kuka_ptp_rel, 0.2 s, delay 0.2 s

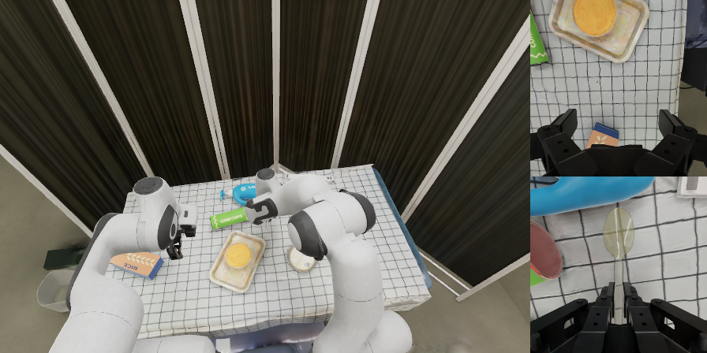R joints 13 30 7 -116 -6 147 -12, 574 -51 57, 2 0 -100, -16 -99 -1, 8. L joints 1 -41 -1 -153 1 113 46, 338 254 323, 3 2 -100, -100 2 -3, 85. Camera -109 -22 1158, 65 -3 -76, -8 -100 -3

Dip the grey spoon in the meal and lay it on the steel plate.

R: PTP_REL {A1 0.09, A2 0.03, A3 -0.07, A4 0.03, A5 -0.14, A6 -0.02, A7 0.07}
R: GRIP(0.0)
